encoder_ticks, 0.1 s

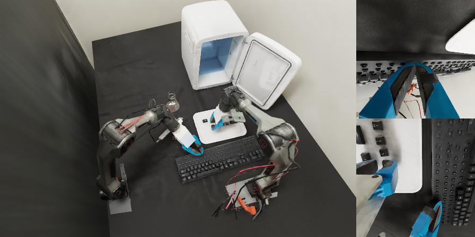R joints 6 102 -75 0 66 -117, 327 -162 28, 1 0 -100, -99 -14 -1, 28. L joints 35 114 -70 -51 61 93, 173 -76 31, -40 -56 -73, 64 -74 22, 0. Camera -135 26 955, 48 0 -88, -2 -100 -2
2116,3204,1196,2049,2795,713,28,2448,3342,1253,1465,2747,3101,0

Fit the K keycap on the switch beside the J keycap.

2113,3210,1197,2049,2797,709,29,2440,3365,1259,1476,2722,3099,0
